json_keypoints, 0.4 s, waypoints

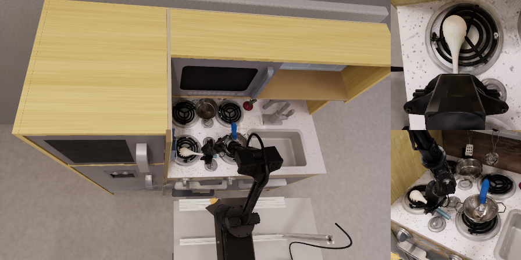R 258 77 89, 5 35 -93, 99 -14 0, 32. Camera -1 250 1005, 37 -14 -92, -5 -99 13
{"arm": {"points": [252.3, 34.7, 201.3, 232.4, 80.6, 89.1, 284.4, 73.2, 89.2]}}

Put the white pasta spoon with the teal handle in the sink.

{"arm": {"points": [254.8, 35.4, 200.7, 251.8, 79.0, 88.5, 271.6, 76.1, 88.6]}}
